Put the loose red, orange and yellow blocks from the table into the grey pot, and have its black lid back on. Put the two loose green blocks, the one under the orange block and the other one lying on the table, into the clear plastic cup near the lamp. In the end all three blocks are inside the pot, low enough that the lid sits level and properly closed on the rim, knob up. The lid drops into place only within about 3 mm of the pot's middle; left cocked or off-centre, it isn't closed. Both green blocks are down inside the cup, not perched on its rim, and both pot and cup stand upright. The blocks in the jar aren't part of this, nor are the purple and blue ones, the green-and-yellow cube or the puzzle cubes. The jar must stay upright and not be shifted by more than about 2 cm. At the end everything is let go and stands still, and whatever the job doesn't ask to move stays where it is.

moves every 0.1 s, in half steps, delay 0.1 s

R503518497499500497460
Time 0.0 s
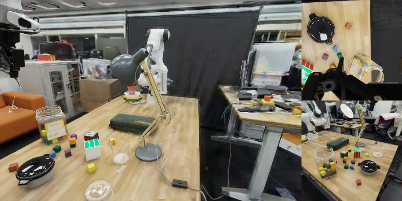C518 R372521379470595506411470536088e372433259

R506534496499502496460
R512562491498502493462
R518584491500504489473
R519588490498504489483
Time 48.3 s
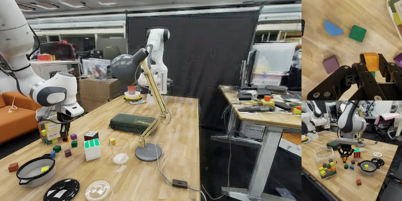C518 R389609419479597508470486595026e390462336

R501506504
R501506504
R501506504
R501506504
R501506504
R499504496505486498490
R498500487508472496490
R498496476510460495490
R495490466512452496490
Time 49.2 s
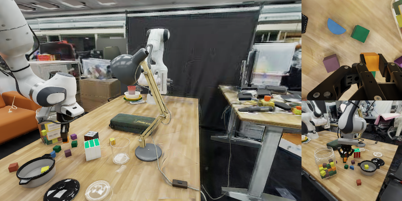C518 R389610418480598507463486592026e390462336

R493482459514450496490
R493474455517448495490
R493468453517448495490
R494464451517448495490
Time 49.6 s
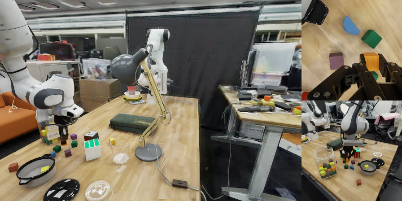C518 R388611414480598506440483579026e392461335

R492462451517448495490
R494462451517448495490
R494464451517448495490
R494464451517446495490
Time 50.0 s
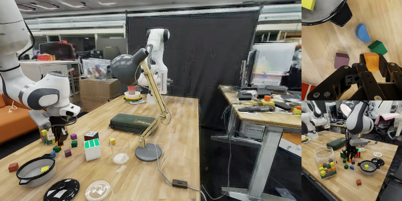C518 R387609408480598506422481559026e394457331

R494466451517446495490
R496466452518446496490
R496464452519448494490
R498464453519448494490
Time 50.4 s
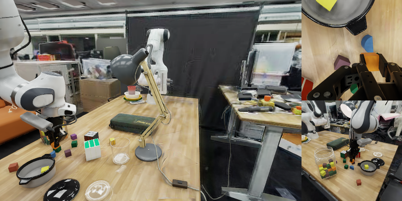C518 R385606400480598506407479531026e396453327

R498464453517448493490
R497464454517446493490
R497464454517446493490
R498464457518448491490
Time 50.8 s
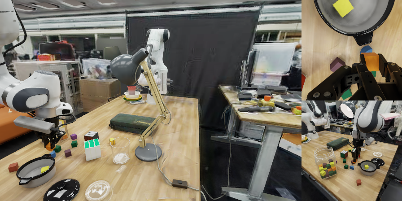C518 R384605395480598506402479507026e398451323

R499466455520448492490
R499466455520448492490
R499468455520446492490
R501470454518446491490
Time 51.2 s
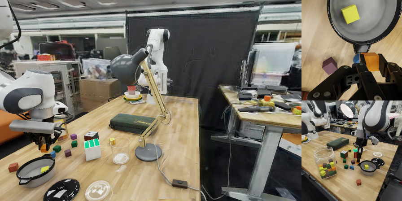C518 R383603388479598507404481480026e400448318

R503474456518446491490
R503476456518448491490
R502480458520448492490
R502484458520448492490
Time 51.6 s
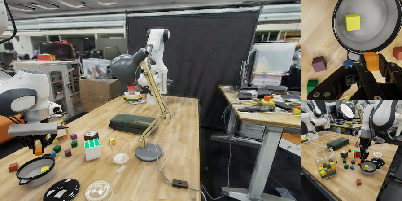C518 R382602382479598507413484454026e402446314

R503492461520448490490
R504500465520448490490
R503508473520446490490
R502516482520446492490
